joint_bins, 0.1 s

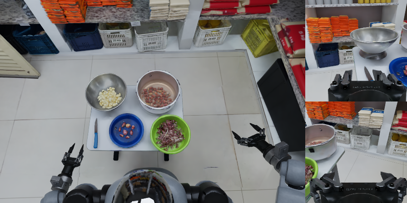R joints -142 48 112 121 55 -31 -49, 301 -471 410, 77 30 -57, 36 -93 0, 102. L joints 146 -76 -69 -128 -37 -7 24, 252 379 261, 93 -13 -35, -14 -99 -1, 47. Camera 57 -15 1344, 38 -2 -92, -2 -100 1

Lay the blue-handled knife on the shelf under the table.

128 128 128 128 128 128 128 255 129 131 134 131 129 120 124 116
